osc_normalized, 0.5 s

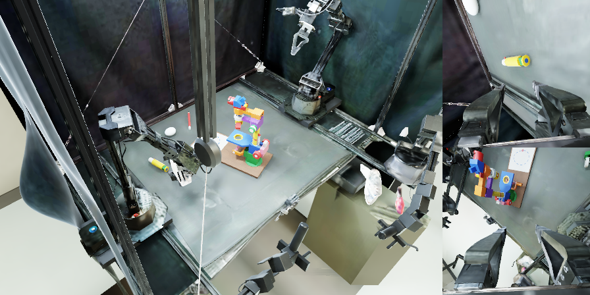R -4 -294 400, 4 57 -82, 52 -71 -47, 45. L 90 272 78, 77 -1 -64, -63 13 -76, 44. Camera -682 661 1017, 54 -46 -71, -66 -75 0

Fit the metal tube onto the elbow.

[0.000, 0.000, 0.000, 0.000, 0.000, 0.000, -0.49, 0.007, -0.014, -0.029, -0.385, -0.112, 0.380, -0.50]
